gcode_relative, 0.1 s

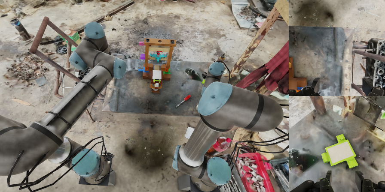R 587 -393 108, 37 -26 -89, -73 -67 -11, 48. L 488 270 303, 20 0 -98, -3 100 -1, 82. Camera -135 47 1015, 54 1 -84, 6 -100 2

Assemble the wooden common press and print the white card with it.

T1 G91 G1 X1.0 Y-3.7 Z-7.6 A-0.8 B0.2 C3.1 S47.5
T2 G91 G1 X0.0 Y0.0 Z0.0 A0.0 B0.0 C0.0 S82.4
